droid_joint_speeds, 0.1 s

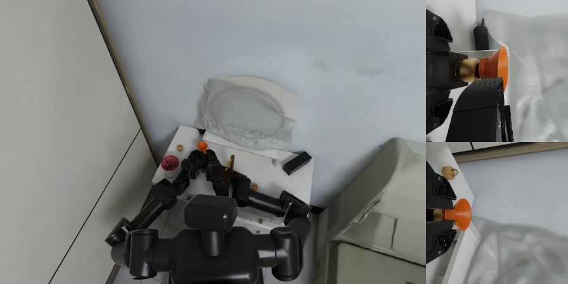R joints 140 -148 -117 -124 -56 20 -60, 521 34 104, 94 29 -16, 29 -96 -1, 16. L joints -19 37 -39 -111 40 17 14, 565 43 20, 85 -49 -18, -50 -87 0, 46. Camera -157 -5 1175, 57 0 -82, -3 -100 -2

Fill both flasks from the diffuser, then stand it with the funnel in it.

[0.00, 0.00, 0.00, 0.00, 0.00, 0.00, 0.00, 1.00, 0.00, 0.00, 0.00, 0.00, 0.00, 0.00, 0.00, 1.00]
